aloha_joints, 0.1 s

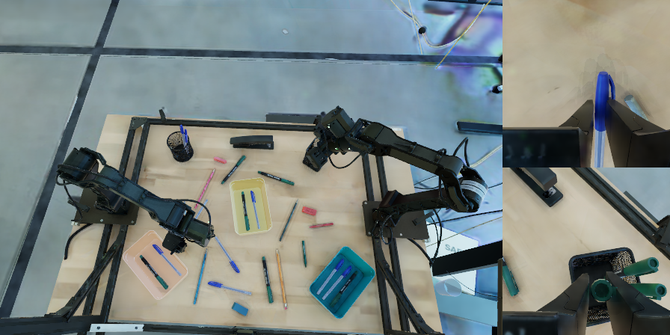R joints -35 72 55 -42 11 5, 207 -229 169, 44 29 -85, 69 -72 11, 11. L joints -19 95 52 -48 -8 96, -66 205 34, 13 -2 -99, 42 90 4, 7. Camera -298 -6 1039, 42 1 -91, 5 -100 1
[-0.326, 1.660, 0.911, -0.836, -0.137, 1.679, 0.09, -0.607, 1.248, 0.959, -0.740, 0.193, 0.092, 0.13]

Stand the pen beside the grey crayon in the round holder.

[-0.324, 1.625, 0.940, -0.887, -0.137, 1.681, 0.00, -0.573, 1.266, 0.913, -0.692, 0.235, 0.107, 0.00]
